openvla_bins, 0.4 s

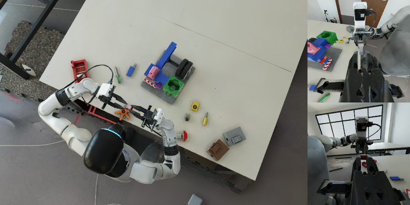R -92 26 1186, -87 -45 -20, 38 -87 33, 16. L -128 12 1189, 86 46 20, -38 86 -35, 20. Camera 1398, 0 -23 -97

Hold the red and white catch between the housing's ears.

128 128 128 128 128 128 0 116 122 125 128 128 128 62
